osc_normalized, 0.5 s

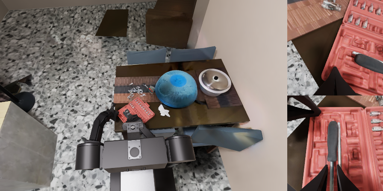R 372 57 37, 52 35 -78, 56 -83 0, 15. L 447 154 31, 53 -50 -68, -58 -80 13, 0. Camera -176 -41 1226, 54 -2 -84, -7 -100 -2

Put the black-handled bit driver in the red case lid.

[0.014, -0.015, 0.145, -0.007, 0.004, -0.008, 0.70, 0.000, 0.000, 0.002, 0.000, 0.000, 0.000, 1.00]
